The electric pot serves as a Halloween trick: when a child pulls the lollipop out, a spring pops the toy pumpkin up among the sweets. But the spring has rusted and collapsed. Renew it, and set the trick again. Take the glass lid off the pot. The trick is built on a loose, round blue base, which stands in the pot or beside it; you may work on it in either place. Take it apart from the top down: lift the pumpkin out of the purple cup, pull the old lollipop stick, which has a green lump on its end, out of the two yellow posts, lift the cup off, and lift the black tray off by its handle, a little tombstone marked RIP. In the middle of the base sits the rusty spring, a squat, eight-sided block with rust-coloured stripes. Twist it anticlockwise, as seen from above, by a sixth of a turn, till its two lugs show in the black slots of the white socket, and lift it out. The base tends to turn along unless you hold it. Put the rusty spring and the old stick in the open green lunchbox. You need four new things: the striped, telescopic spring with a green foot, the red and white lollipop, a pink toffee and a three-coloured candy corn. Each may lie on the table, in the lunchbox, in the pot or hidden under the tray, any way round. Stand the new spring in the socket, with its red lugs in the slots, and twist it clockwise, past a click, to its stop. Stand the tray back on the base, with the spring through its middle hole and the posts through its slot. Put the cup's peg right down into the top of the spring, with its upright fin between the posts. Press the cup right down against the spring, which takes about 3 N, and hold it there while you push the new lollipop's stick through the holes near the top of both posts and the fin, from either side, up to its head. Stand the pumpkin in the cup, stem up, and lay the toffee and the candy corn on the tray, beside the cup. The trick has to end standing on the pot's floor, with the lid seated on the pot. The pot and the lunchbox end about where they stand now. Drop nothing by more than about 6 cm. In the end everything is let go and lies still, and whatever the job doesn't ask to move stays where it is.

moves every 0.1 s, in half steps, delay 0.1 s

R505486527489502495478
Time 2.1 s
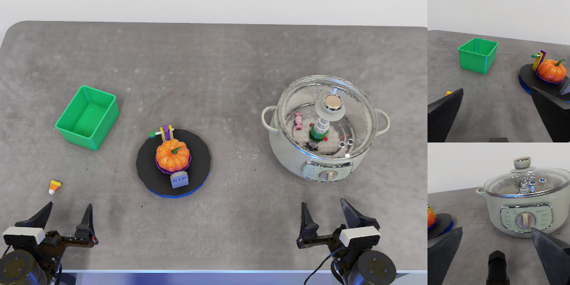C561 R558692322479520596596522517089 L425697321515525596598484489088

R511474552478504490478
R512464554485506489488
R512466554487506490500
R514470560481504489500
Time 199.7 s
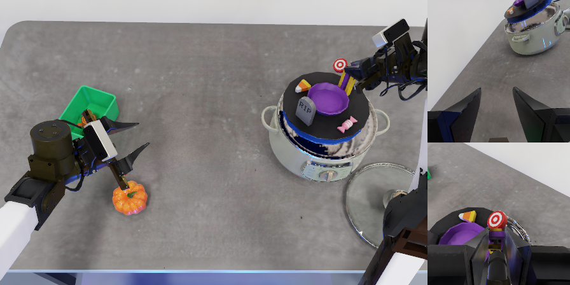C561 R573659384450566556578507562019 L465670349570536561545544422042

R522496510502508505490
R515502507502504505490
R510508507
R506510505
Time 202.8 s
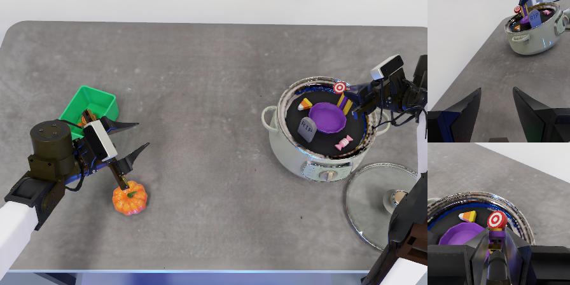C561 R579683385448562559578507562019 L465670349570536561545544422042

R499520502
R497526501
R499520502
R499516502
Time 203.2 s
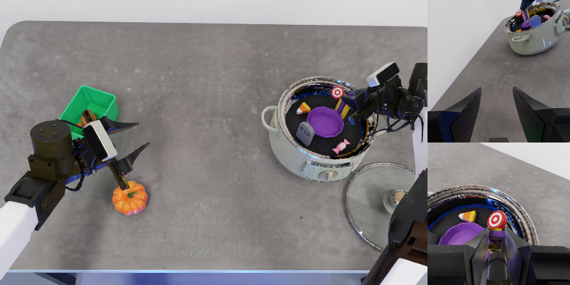C561 R579687385448561560578505562019 L465670349570536561545544422042

R497516501
R498518499
R497514501
R497512501
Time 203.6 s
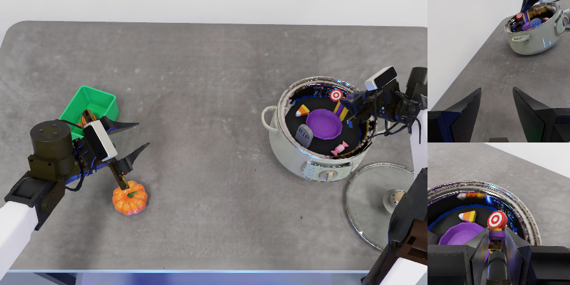C561 R579690386448561561578505562019 L465670349570536561545544422042

R497514501
R497512501
R498510499
R500510500
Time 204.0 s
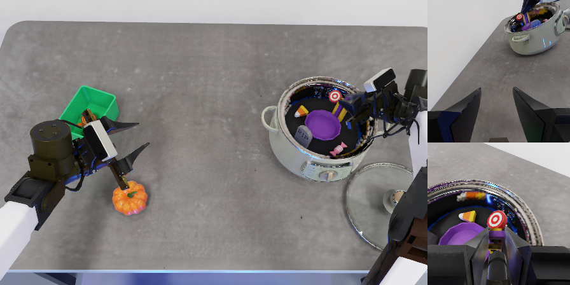C561 R579691386448560561578505562019 L465670349570536561545544422042

R500508500498500495520
R501508498498500495520
R503510499498500495516
R506516496496502494500
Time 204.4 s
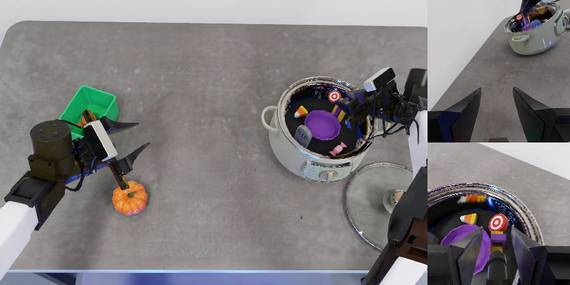C561 R578690386447559561578505563037 L465670349570536561545544422042

R508514497495504496500
R505510498
R503506499
R501504498
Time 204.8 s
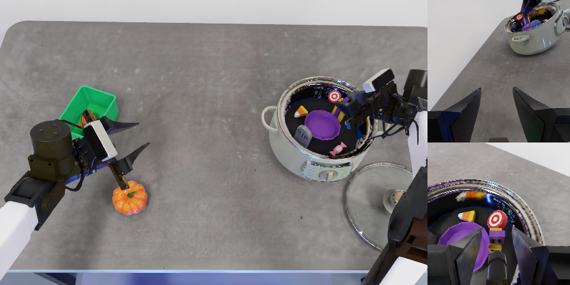C561 R579691386448560561578505562038 L465670349570536561545544422042

hold
hold
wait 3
R513484486 L477490487
R524470472 L452480475
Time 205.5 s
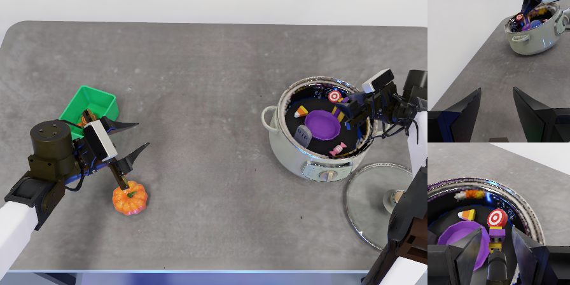C561 R579692385449561560579505562038 L464670349570536561545544422042

R524462463503498499490 L439474465
R513462462502498501490 L440478463
R503474470502496501494 L456482471499504502500
R471484471498490499500 L458484472
